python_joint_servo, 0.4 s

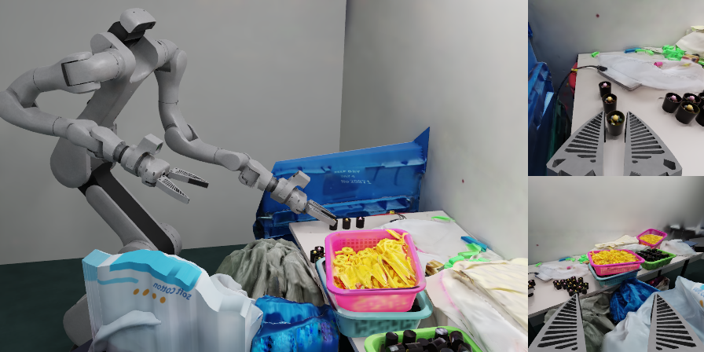R joints -128 0 9 -163 8 -16 4, 340 -259 284, 93 1 -36, 1 -100 1, 119. L joints 54 0 11 -90 -14 23 29, 635 221 38, 83 22 -51, 26 -97 1, 35. Camera 1068 -1665 907, -32 88 -34, 94 34 0
right.servo_j([-2.238, 0.008, 0.162, -2.845, 0.131, -0.279, 0.063])
right.gripper.move(0.119)
left.servo_j([0.942, 0.004, 0.199, -1.578, -0.239, 0.409, 0.502])
left.gripper.move(0.035)

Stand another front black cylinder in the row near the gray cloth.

left.servo_j([0.979, 0.011, 0.202, -1.689, -0.241, 0.480, 0.514])
left.gripper.move(0.037)
